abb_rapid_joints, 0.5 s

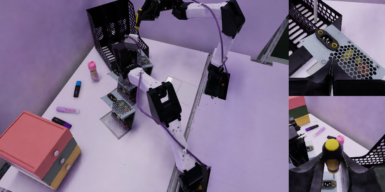R joints -17 88 67 32 -63 11, 436 -274 342, 68 72 9, 73 -69 -2, 26. L joints -38 135 115 1 46 13, 424 -178 176, 7 -97 -23, -100 -7 2, 0. Camera 84 595 942, 21 -57 -80, -94 -35 0
T_ROB_R: MoveAbsJ [-16.8,87.7,67.4,31.6,-62.8,11.2], vmax, fine, tool0;
T_ROB_R: g_MoveTo 25.8;
T_ROB_L: MoveAbsJ [-38.5,134.7,114.8,1.0,46.5,12.8], vmax, fine, tool0;
T_ROB_L: g_MoveTo 0.0;

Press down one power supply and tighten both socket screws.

T_ROB_R: g_MoveTo 0.0;
T_ROB_L: MoveAbsJ [-38.4,134.3,111.4,4.9,46.2,12.7], vmax, fine, tool0;
T_ROB_L: g_MoveTo 0.1;
